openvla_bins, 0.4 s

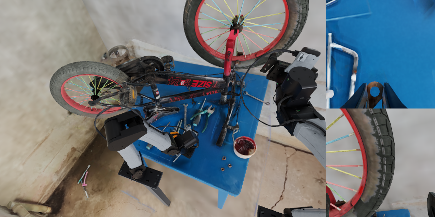R 427 -173 622, 33 -82 47, 94 31 -12, 97. L 136 207 951, 44 19 88, 79 37 -48, 17. Camera 960, -18 -58 -79

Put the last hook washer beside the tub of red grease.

128 128 128 128 128 128 254 161 142 115 135 128 123 24
